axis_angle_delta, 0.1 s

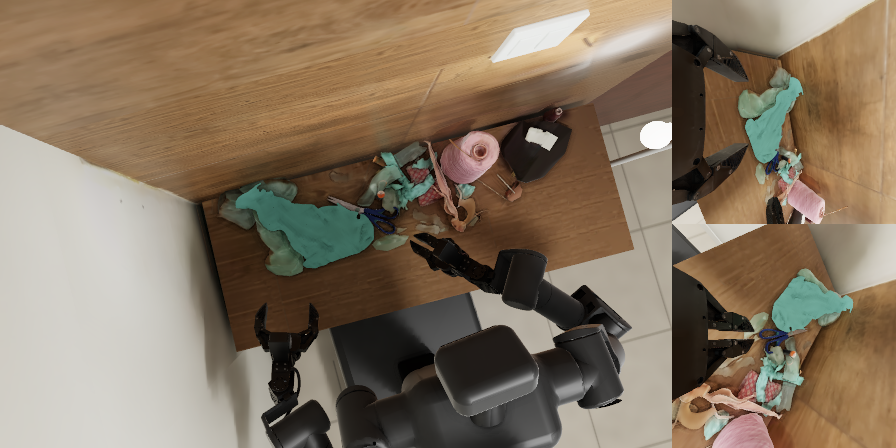R 317 -43 91, 50 44 -75, 66 -75 1, 15. L 257 331 189, 77 -22 -60, -26 -97 2, 108. Camera 336 184 1496, 6 -1 -100, -26 -97 0

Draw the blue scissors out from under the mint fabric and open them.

right position: 0.7 1.6 -0.8; rotation: -0.17 0.14 0.98 2.0; gripper: 1.4
